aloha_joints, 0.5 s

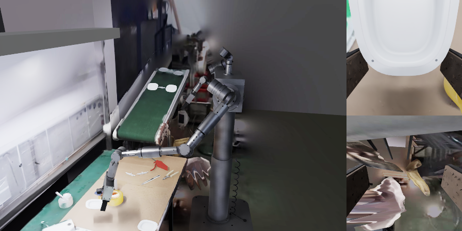R joints 65 -106 -59 -142 30 86 -8, 295 -454 324, 55 -3 -83, -3 -100 2, 78. L joints 54 82 -91 -46 -24 64 -24, 629 640 99, 29 10 -95, 34 -94 0, 77. Camera 88 1769 1053, 13 -93 -34, -99 -13 0
[0.946, 1.428, -1.585, -0.796, -0.412, 1.116, -0.427, 0.99, 1.130, -1.847, -1.035, -2.480, 0.529, 1.501, -0.143, 1.00]

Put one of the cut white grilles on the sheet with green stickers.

[0.929, 1.442, -1.582, -0.715, -0.410, 1.054, -0.408, 0.94, 1.129, -1.845, -1.027, -2.478, 0.537, 1.501, -0.145, 1.00]
